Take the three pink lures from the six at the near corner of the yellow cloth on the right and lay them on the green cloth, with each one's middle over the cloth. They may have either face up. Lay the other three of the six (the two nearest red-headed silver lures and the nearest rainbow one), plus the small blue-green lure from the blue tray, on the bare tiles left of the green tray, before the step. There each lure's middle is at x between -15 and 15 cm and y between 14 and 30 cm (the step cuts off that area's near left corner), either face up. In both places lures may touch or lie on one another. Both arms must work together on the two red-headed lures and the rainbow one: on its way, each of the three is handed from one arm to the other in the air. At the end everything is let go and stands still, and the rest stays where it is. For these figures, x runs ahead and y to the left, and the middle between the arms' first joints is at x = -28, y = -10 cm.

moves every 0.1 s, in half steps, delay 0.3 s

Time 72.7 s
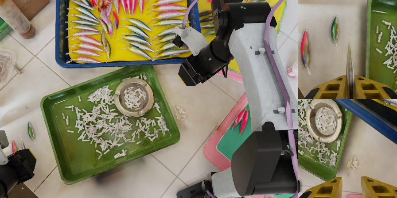C577 R528661304464593491572534561022 L422674254504587549587473541007

R671534559507474467500 L490578481492502502494
R670534561504476468500 L494570485495500502494
R669534558501478469500 L494562485
R654540552499480469500 L494546485
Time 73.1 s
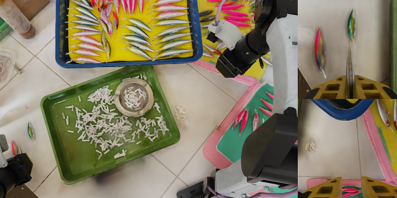C577 R553663312478598498569516571022 L417683252501589546590479539007

R641546547498482471500 L496538486
R609556531495484476500 L498532487
R585560524495486481500 L502532485494500499494
R562564516493490487500 L504530484492500498494
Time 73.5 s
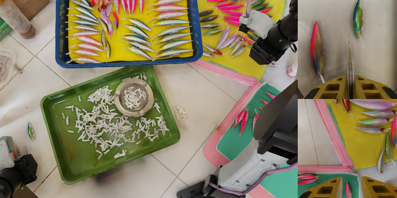C577 R577668323491600502565505576022 L417690252500588547590480538007

R551568515496494491500 L507528483493500496494
R541572513496498491500 L508524482491500495528
R535578508497500494500 L510524483491500495528
R527578501494500494500 L510522483491498495520
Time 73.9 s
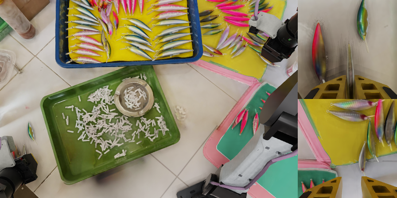C577 R587676327496600501560502580022 L416692252498588547590481538007

R523576497491500495500 L510522483491498495500
R521556496493500496500 L511522481492498493500
R520540493494502494500 L512520482492498493500
R518528487493502496500 L512520482492498493500
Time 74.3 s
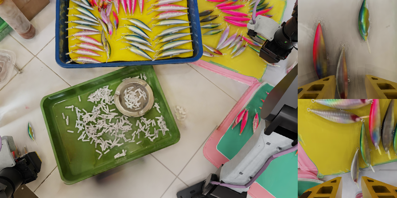C577 R589684330498600502560500580022 L415692252498588547591482538034

R517526486491502495500 L512520482492498493500
R518524485490502497500 L512520482492498493500
R516524484490502497500 L512520482492498493500
R516524484490502497500 L511518484494500494500
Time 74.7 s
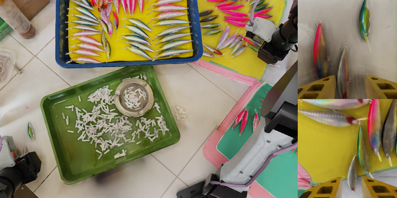C577 R590687331498600503559499580022 L415693252498588547591482538034

R516524484490502497500 L507512488496500495500
R516524484490502497500 L505506491
R516524484490502497500 L506506494
R515522485490502497500 L506506494
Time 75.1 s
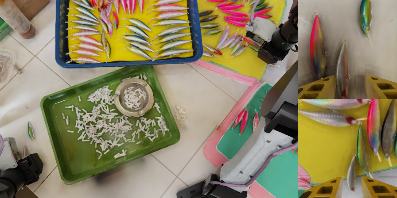C577 R590687331498600503559499580022 L416694251499589546590481539034

R511518488492500498500 L506506494
R505508491 L506506494
R500502496 L506506494
R500500496 L506506494
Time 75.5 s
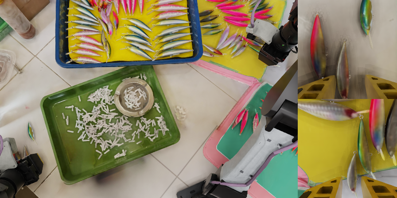C577 R591689330499600500560500580022 L416694251499589546590481539034

L506506494
L503506495
L503506495
L503506495
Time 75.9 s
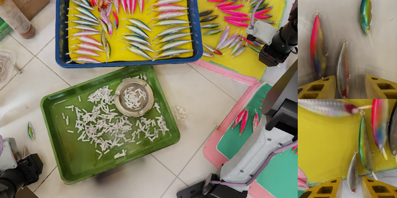C577 R592690329500600499560501580022 L416694251499589546590481538034

L503506495
L503506495
L503506495
R505504496 L503506495
R510508494 L503506495
R511512492 L503506495
R510518494 L503506495
R504520497 L503506495
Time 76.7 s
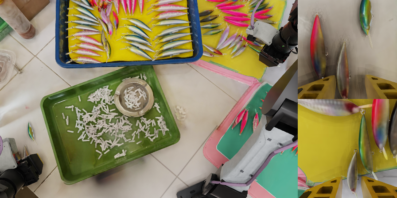C577 R592690329500600499560501580022 L416694251499589546591481538034

R500518504 L503506495
R492514510 L503506495
R488512514 L503506495
R481510517 L503506495
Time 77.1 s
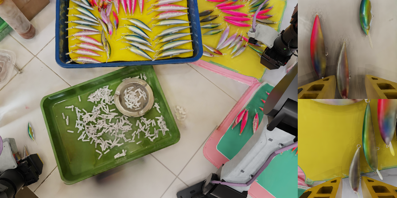C577 R593692327499600498560502580022 L416694251499589546591481538034

R476510519 L502506497
R471510523 L503506495
R471512523 L503506495
R479514521 L503506495
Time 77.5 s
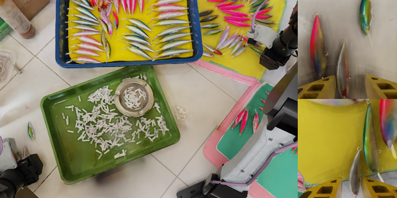C577 R593693328500600498559502580022 L416694251499589546591481538034

R486514517503506499500 L503506495
R494510515504506500500 L503506495
R494510515504504500500 L503506495
R494510515 L503506495
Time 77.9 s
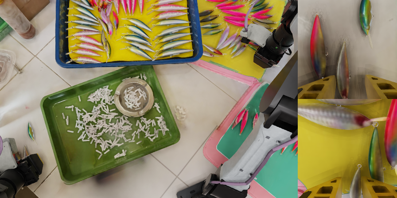C577 R589694329500600497559503581022 L416694251499589546591481538034

R494510515 L503506495
R494510515 L503506495
R494510515 L503506495
R494510515 L503506495
R494510515 L503506495
R487502516 L503492495497498496500
R481496517 L504480493499498493500
R481496517 L506448490503498486500
R484498516 L508416490508498482500
R484500516 L519374504517500477495
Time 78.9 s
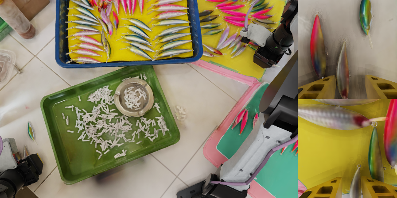C577 R589694329500600497559503580022 L416694251500589546590481538034

R488504514 L535342515527500472495
R490508513 L578340532533502466500
R490510513 L615354544534500459500
R490510513 L646382554533500457500
